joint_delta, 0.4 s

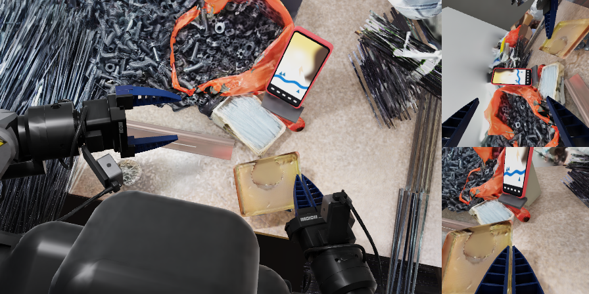R joints 52 -40 5 -142 117 -16 60, 238 -195 64, 78 41 -48, 35 -91 -21, 4. L joints 11 39 -1 -134 -80 -51 38, 287 54 183, 34 -92 -20, -45 3 -89, 102. Camera 122 -65 1032, 15 3 -99, 20 -98 0

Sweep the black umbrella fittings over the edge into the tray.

R643474629500518715428496 L456497445507474473560500
